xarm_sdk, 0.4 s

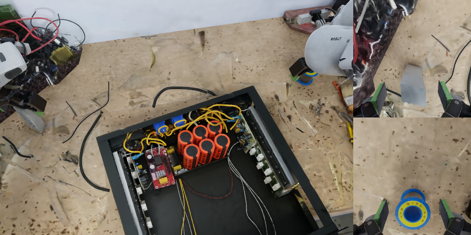R 686 -439 23, 20 4 -98, 16 -99 0, 87. L 671 318 87, 19 -7 -98, -35 -94 0, 87. Camera 204 30 771, 48 -9 -87, -19 -98 0
right.set_servo_cartesian([686.4, -439.0, 23.2, -179.8, -11.9, 9.4])
right.set_gripper_position(843)
left.set_servo_cartesian([671.3, 317.6, 87.2, -179.8, -11.6, -20.3])
left.set_gripper_position(843)

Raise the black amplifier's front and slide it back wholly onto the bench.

right.set_servo_cartesian([680.4, -439.5, 45.7, -179.7, -11.8, 9.4])
right.set_gripper_position(850)
left.set_servo_cartesian([666.6, 319.7, 112.4, -179.8, -11.7, -20.0])
left.set_gripper_position(847)
